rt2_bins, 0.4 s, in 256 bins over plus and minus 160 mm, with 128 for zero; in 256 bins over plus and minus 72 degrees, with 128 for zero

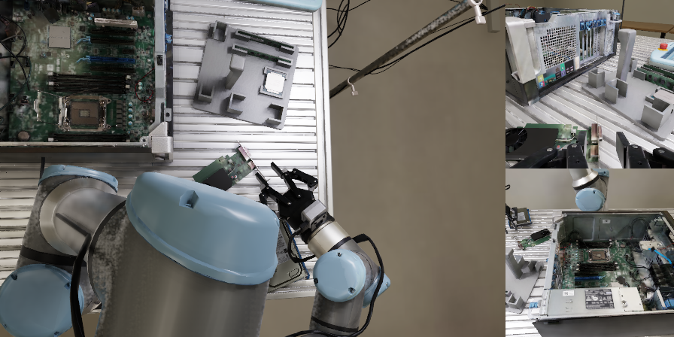R 396 197 68, -48 72 -50, 83 56 1, 36. Camera 197 149 867, 20 7 -98, 98 -3 20

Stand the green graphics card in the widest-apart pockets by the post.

0 126 131 96 128 128 128 148
